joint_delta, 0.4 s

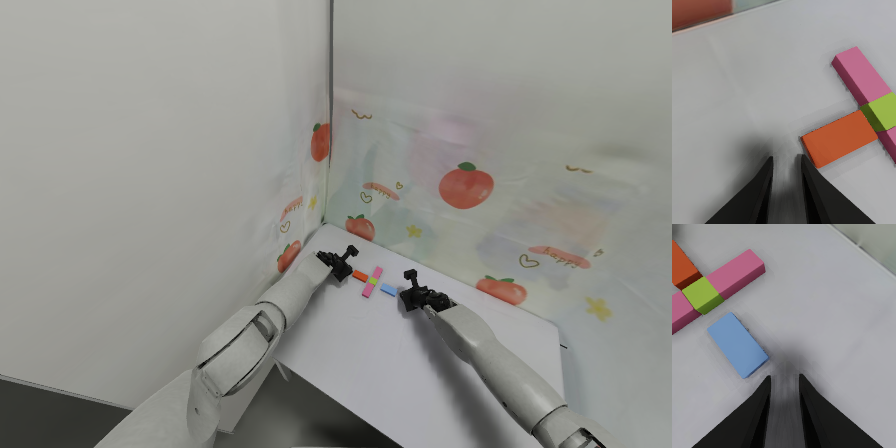R joints -12 -31 34 75 -33 -31 1, 620 -226 18, 60 22 -77, 35 -94 1, 26. L joints 40 9 -52 -35 15 17 31, 725 -5 16, 36 -53 -77, -81 -59 2, 26. Torso joints -170. Base. Camera 156 61 874, 70 -1 -71, 1 -100 3

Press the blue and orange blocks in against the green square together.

R493510504492503500500501 L500498500498500500497501 B500500500
